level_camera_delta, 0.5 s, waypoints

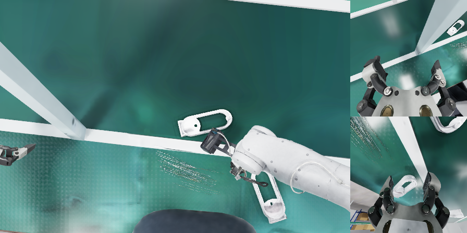R 194 1241 166, 0 100 3, 55 -3 83, 85. L -413 1061 213, 38 61 70, 88 -1 -47, 121. Camera 1312, 0 97 23, 100 0 0

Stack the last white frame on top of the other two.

R452501559503459498501
